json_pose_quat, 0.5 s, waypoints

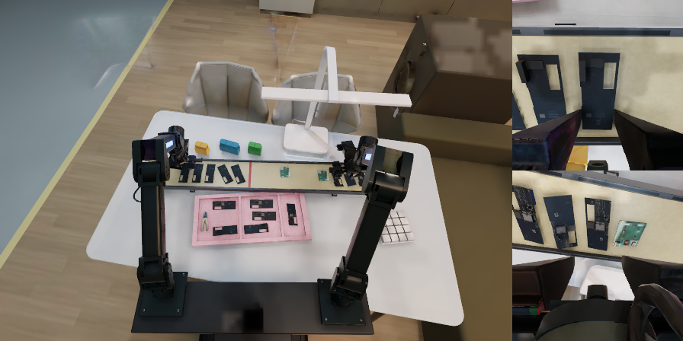R 474 -348 137, 41 8 -91, -20 98 0, 51. L 513 316 57, 17 1 -99, -1 100 1, 36. Camera -151 -13 1073, 55 2 -84, 4 -100 0
{"right": {"position": [0.474, -0.348, 0.137], "rotation": [0.214, -0.096, 0.972, 0.020], "gripper": 0.051}, "left": {"position": [0.513, 0.316, 0.057], "rotation": [0.084, -0.006, 0.996, 0.006], "gripper": 0.036}}

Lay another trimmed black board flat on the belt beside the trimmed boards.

{"right": {"rotation": [0.215, -0.096, 0.972, 0.021], "gripper": 0.052}, "left": {"position": [0.516, 0.314, 0.056], "rotation": [0.088, -0.002, 0.996, 0.001], "gripper": 0.021}}
